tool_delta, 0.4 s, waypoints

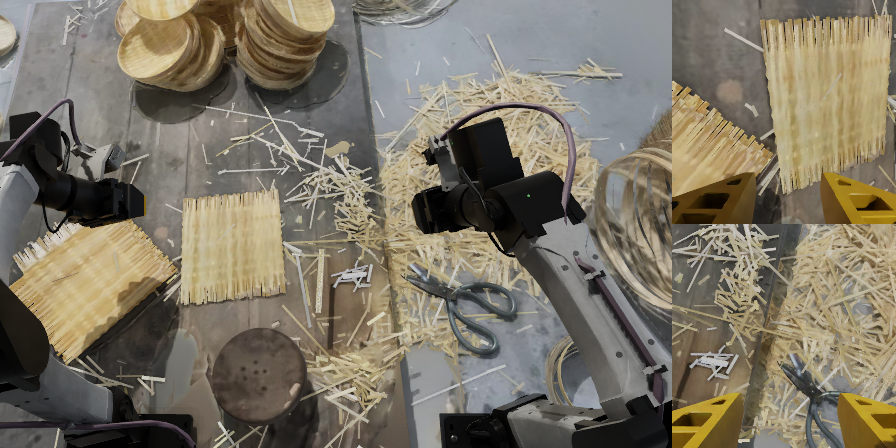R 155 678 351, -17 87 45, 95 3 31, 47. L -358 759 382, 39 90 20, 92 -40 1, 31. Camera 984, -1 90 43, 100 1 0

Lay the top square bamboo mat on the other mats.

R524406585507500485470 L520485603466483487494
